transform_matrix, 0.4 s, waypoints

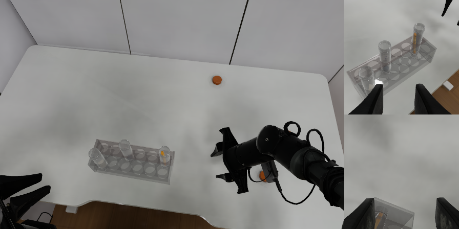R 249 -148 91, 5 38 -92, -92 -33 -19, 51. L 100 218 273, 64 -57 -51, -65 -76 2, 25. Camera 19 -49 749, 49 6 -87, 13 -99 0
right matrix: 0.379 -0.924 0.051 0.249 -0.862 -0.333 0.383 -0.148 -0.337 -0.189 -0.922 0.091; gripper: 0.051
left matrix: 0.399 -0.655 0.642 0.100 -0.325 -0.755 -0.569 0.218 0.858 0.019 -0.514 0.273; gripper: 0.025

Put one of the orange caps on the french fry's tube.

right matrix: 0.750 -0.651 0.119 0.255 -0.651 -0.758 -0.041 -0.278 0.117 -0.047 -0.992 0.068; gripper: 0.052
left matrix: 0.398 -0.655 0.643 0.100 -0.322 -0.756 -0.570 0.218 0.859 0.019 -0.512 0.274; gripper: 0.026
